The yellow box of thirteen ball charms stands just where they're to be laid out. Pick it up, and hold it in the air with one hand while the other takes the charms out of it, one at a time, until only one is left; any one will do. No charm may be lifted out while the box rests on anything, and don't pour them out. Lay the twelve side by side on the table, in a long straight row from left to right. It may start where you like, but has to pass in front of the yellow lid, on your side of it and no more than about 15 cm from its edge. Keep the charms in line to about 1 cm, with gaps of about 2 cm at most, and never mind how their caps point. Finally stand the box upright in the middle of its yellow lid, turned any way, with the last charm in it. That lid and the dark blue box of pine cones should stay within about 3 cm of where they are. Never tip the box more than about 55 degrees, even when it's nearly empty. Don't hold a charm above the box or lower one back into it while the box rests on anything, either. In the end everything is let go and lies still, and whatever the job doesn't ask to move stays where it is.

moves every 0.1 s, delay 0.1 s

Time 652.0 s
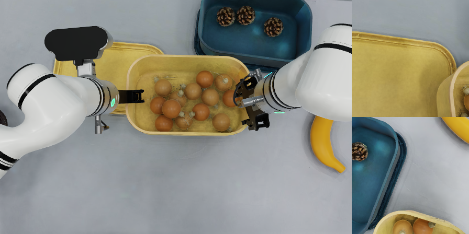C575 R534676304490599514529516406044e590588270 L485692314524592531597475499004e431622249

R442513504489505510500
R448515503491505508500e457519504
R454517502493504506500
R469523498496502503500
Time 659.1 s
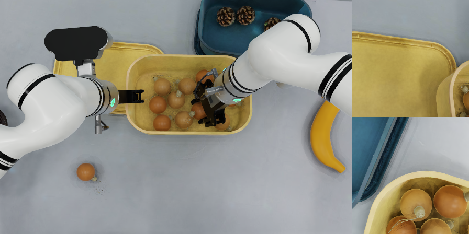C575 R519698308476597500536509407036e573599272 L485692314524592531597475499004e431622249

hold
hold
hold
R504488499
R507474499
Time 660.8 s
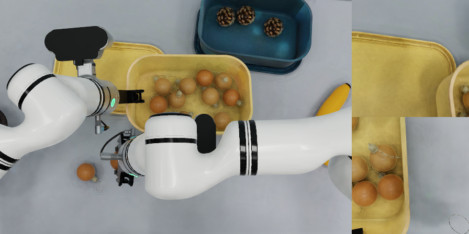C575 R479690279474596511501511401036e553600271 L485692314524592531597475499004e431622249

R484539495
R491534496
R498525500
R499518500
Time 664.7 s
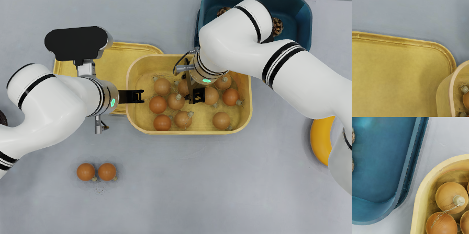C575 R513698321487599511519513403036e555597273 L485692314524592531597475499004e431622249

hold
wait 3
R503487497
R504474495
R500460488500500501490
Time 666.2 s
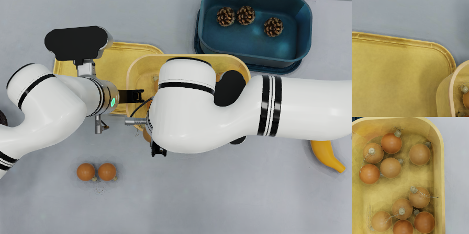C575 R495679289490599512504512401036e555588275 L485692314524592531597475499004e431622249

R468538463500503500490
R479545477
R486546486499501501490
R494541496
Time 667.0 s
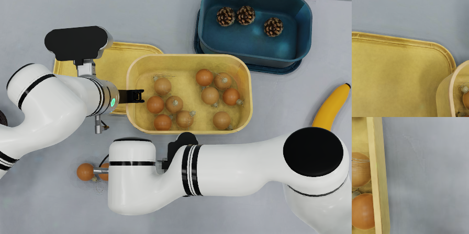C575 R484707278491599513499513401036e540604266 L485692314524592531597475499004e431622249

R499504499499500500509e495494501
R497499502500500501506
R498498502
R499499501
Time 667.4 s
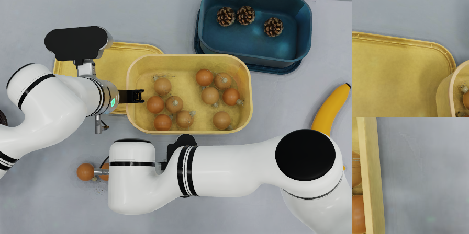C575 R484709277491599512499512401044e539603265 L485692314524592531597475499004e431622249

hold
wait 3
R499486499
R500473497
R503457502501503502500
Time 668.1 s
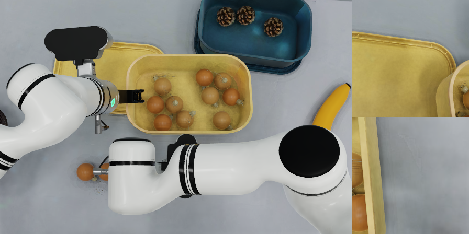C575 R483705277491599511498511401044e540601267 L485692314524592531597475499004e431622249

R507447507501508504500
R515447522502512506500
R522453532502515507500
R530465543501517507500
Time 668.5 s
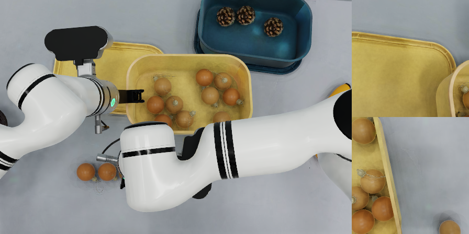C575 R487685281485598514484512402044e550592274 L485692314524592531597475499004e431622249

R533475548500517508500
R530494552499518508500
R525510552499517508500
R511529537499513506500
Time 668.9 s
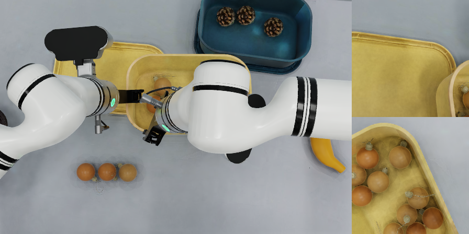C575 R498678300478596518461509408044e566589276 L485692314524592531597475499004e431622249

R499541523499508504500e494533490
R491542508498503502500e484532490
R490537502
R492526501
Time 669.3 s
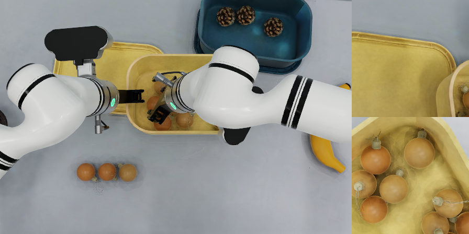C575 R498692310475595520452506412044e566598273 L485692314524592531597475499004e431622249

R495519500
R497511499500501500471
R499506498499501500471
R500503498499500500480
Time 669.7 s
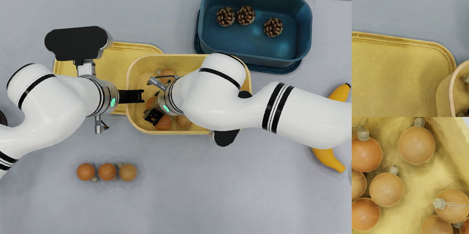C575 R496698311475595520452506413036e562602271 L485692314524592531597475499004e431622249

R501502499500500499480
R501502499500500499480
R501502498
R501502498
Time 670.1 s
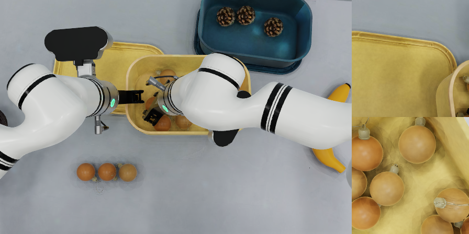C575 R495698311475595520452506413036e561602271 L485692313524592531597476499004e431622249

hold
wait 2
R505489497
R509477495
R514461493501498500490
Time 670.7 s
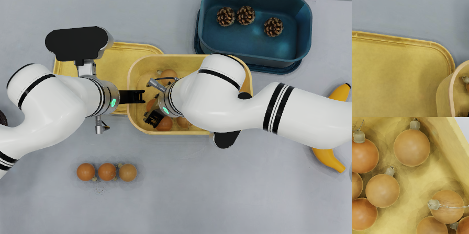C575 R497695309476595520452506413036e563600272 L486692313525592531597474499004e431622249

R517450489 L497501501
R512457474501491499490 L498501501
R504467463502485498490
R493491453502483498490e503503499
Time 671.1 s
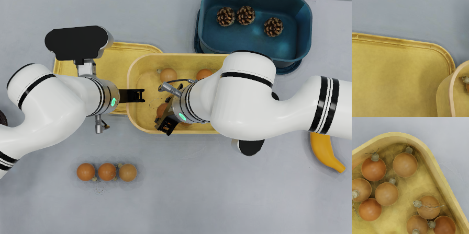C575 R501680300476595518460507409036e572593274 L486692314524592531597475499004e431622249

R486510452502482498490e492517496
R482529454501482499490
R483538460501482499490
R487542475500486500490
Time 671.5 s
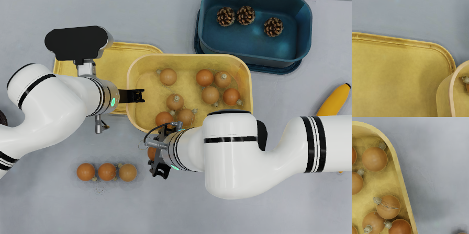C575 R497686282476596514485511402036e570598273 L485692314524592531597475499004e431622249

R490542487500489501490
R495537497500495501490
R497532499
R497522502
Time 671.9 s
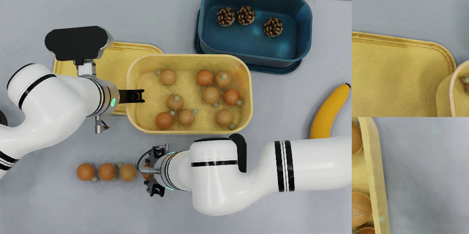C575 R495703277474596511498511401036e566606269 L485692314524592531597475499004e431622249

R498515501
R497508501500500501514
R498504501500500500509
R498500501500500500506
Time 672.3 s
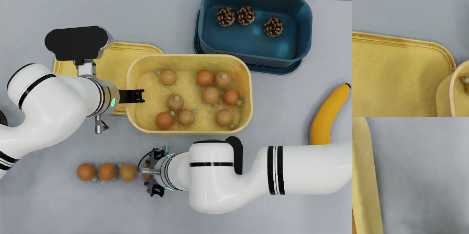C575 R495709277474596511498511401041e565609267 L485692314524592531597475499004e431622249

R498499501
R498498501
R497498501
R497498501
R498498501
R499499501
hold
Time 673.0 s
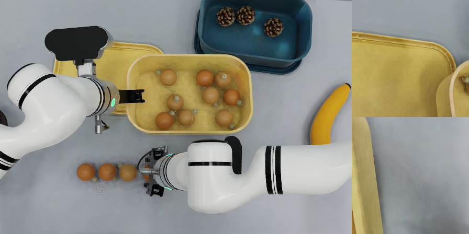C575 R494709277474596511498511401044e565609268 L485692314524592531597475499004e431622249

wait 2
R500487499
R500474498
R502458499500501500500
R505448500500503499500
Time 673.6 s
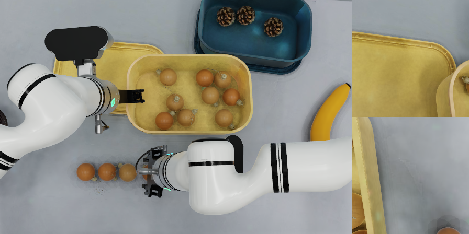C575 R494701276474596510497510401044e566606269 L485692314524592531597475499004e431622249

R514452514499509497500
R523459527497515494500e507478509
R531473540497520493500e508484505
R534486543497521493500
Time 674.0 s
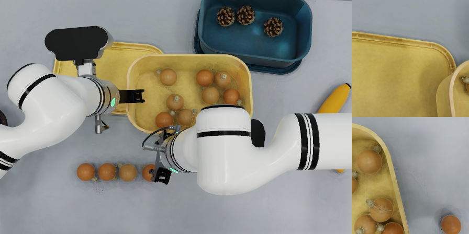C575 R500683283480597511481507402044e569596273 L485692314524592531597475499004e431622249

R537496546497522493500
R535499547498522494500
R535504546498522494500
R533507545499521494500
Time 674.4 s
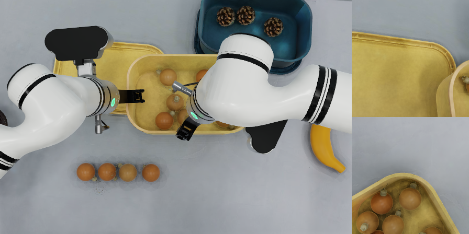C575 R514681301492599511452506412044e570593275 L485692314524592531597475499004e431622249

R525518535499514495500
R517528525499507498500
R508532512499504499500
R503533503
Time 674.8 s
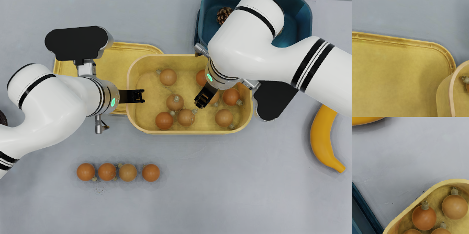C575 R524688315499599511439508422044e565594274 L485692314524592531597475499004e431622249

R499527498
R501520498e494514494
R502511499500500500471
R501507497499500500471
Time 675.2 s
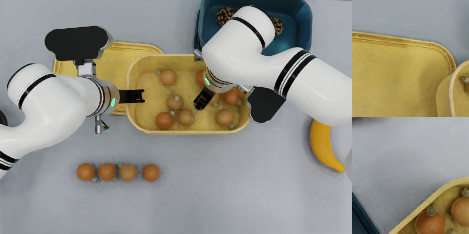C575 R524697316500599511438508422040e561599273 L485692314524592531597475499004e431622249

R501503498499500500480
R501502499500500500480
R501501499500500500480
R501502499
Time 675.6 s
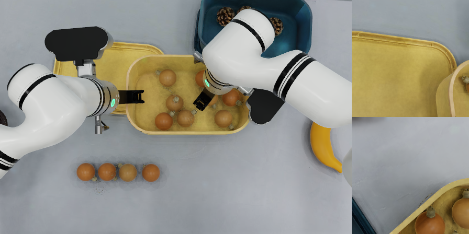C575 R524698316499599511438508422036e561600272 L485692314524592531597475499004e431622249

R502501499
hold
hold
hold
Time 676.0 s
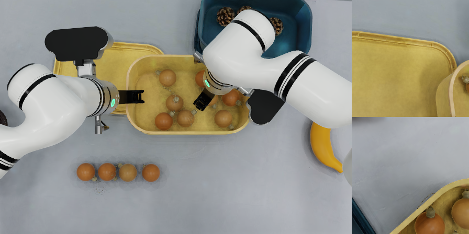C575 R524698316499599511438508422036e562600272 L485692314524592531597475499004e431622249

hold
R501486498
R501471497
R496454492501494500490
R491443485502489499490
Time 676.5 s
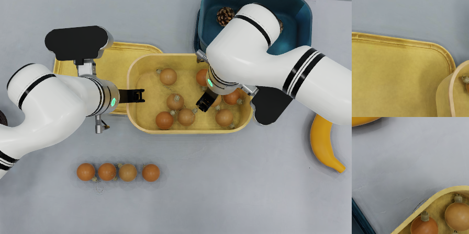C575 R525691313500600509439508421036e565597273 L486692314524592531597475499004e431622249

R483457469502483499490
R477475456502479499490
R473494447501478498490e492509498
R472505447501478498490e483516496
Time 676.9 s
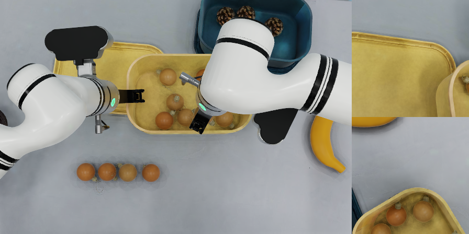C575 R518677299500599511459510409036e568592275 L485692314524592531597475499004e431622249

R471522447500478499490
R475533452500478498490
R480542467500481499490
R484547479500484500490
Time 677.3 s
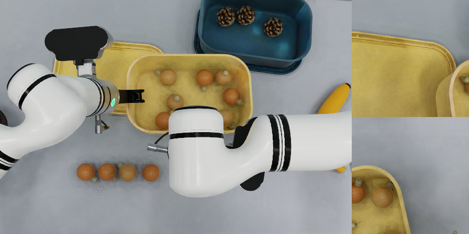C575 R509687280501599512488512401036e561599273 L485692314524592531597475499004e431622249

R492544492500492500490
R494537497
R497526501
R497519500
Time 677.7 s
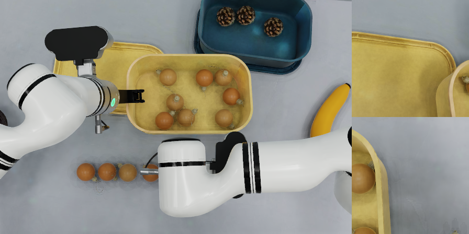C575 R507704278500599513499513401036e557607268 L485692314524592531597475499004e431622249

R497510500500500501514
R497504499500500500509
R497501500500500500506
R497500500
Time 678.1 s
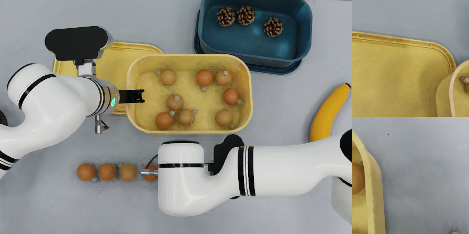C575 R507708277500599512499512401044e557609267 L485692314524592531597475499004e431622249

R497499501
R497499500
R497499500
hold
hold
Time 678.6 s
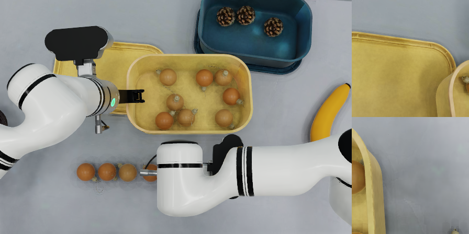C575 R506708278500599512499512401044e556609267 L485692314524592531597475499004e431622249

hold
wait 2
R500486499
R500471497
R501455500500505501500
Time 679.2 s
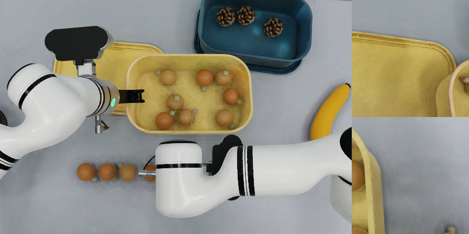C575 R505704276500599512499512401044e556607268 L485692314524592531597475499004e431622249

R503446502500511501500
R503454514501520502500
R503466523501527503500
R504479531500530503500
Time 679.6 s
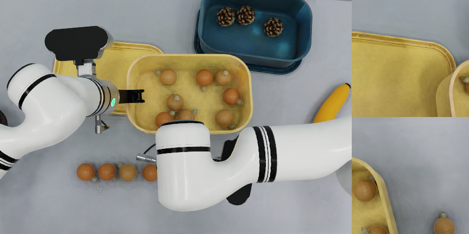C575 R505685279499599511475511404044e558600272 L485692314524592531597475499004e431622249

R504487536500531503500
R504494538500532503500
R503498538499531503500
R502502538499531503500
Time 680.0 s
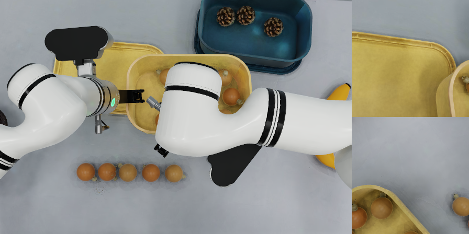C575 R506681293499599511434508425044e558598273 L485692314524592531597475499004e431622249

R501504536499531503500
R501515534500526502500
R501524534500521501500
R500531519499511501500
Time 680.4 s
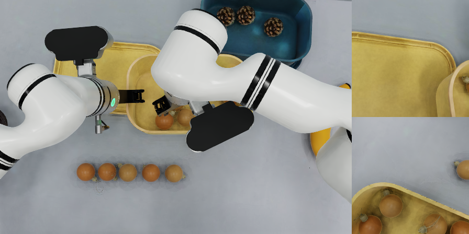C575 R507685308499599511409504458044e553598272 L485692314524592531597475499004e431622249

R500534507
R500528500
R501521500
R501511500500500499471
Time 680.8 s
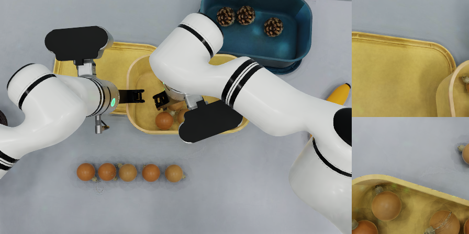C575 R507696312499599510407503463044e546601270 L485692314524592531597475499004e431622249

R500504500500500499471
R500501500500500500480
R500501500500500500480
R501501500500500500480
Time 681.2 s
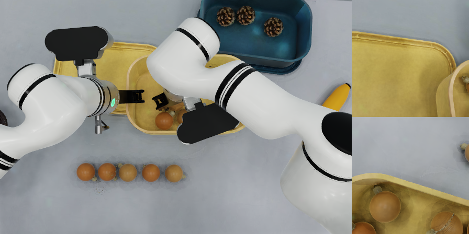C575 R507698312500599510407503463036e544601269 L485692314524592531597475499004e431622249

hold
hold
R502486498
R502472497
R513460490501493499490
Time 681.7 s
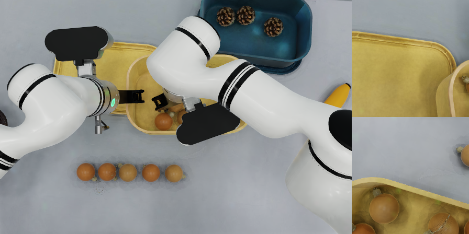C575 R507695311500600510407503464036e548601270 L485692314524592531597475499004e431622249

R524455481501488499490
R531465467501483498490
R531476457501480497490
R519489446501478497490
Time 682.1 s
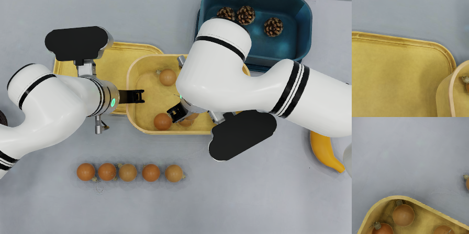C575 R514679300500599511416506446036e563598273 L485692314524592531597475499004e431622249

R508495443501478498490
R498518453500477498490e503522489
R496539466500478497490e497529485
R496551477499483498490
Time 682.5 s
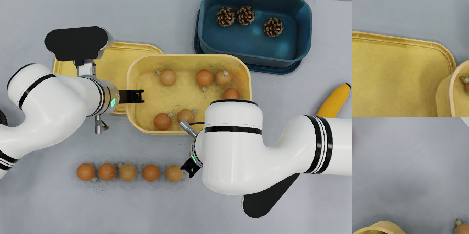C575 R518682281501599513438510422036e570603270 L485692314524592531597475499004e431622249

R498552489499485499490
R502545499500493500490
R502537500500498500490
R501527500
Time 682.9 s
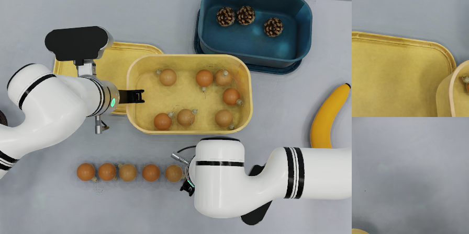C575 R517701278500599513452511413036e569611265 L485692314524592531597475499004e431622249

R500519499
R500510499499500500514
R500505499499500500509
R500502499500500500506
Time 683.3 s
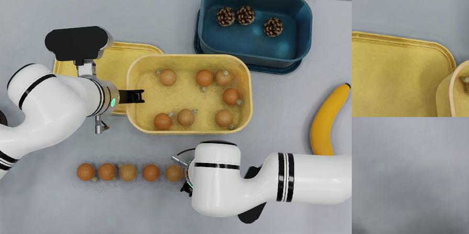C575 R518708278500599512453511412041e569614263 L485692314524592531597475499004e431622249

hold
hold
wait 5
R499488499
R498475498
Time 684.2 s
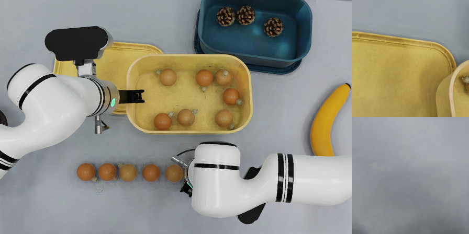C575 R517708277500599512453511413045e569614264 L485692314524592531597475499004e431622249

R499459503500504500500
R502448507499508499500
R506448521498512498500
R510452532498515497500
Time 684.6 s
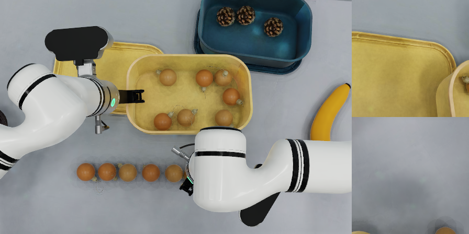C575 R517691277501600509445508417045e569608268 L485692314524592531597475499004e431622249

R516463544499517496500
R519472549499517496500e495480510
R522491550498519496500e492489505
R522509546498519496500
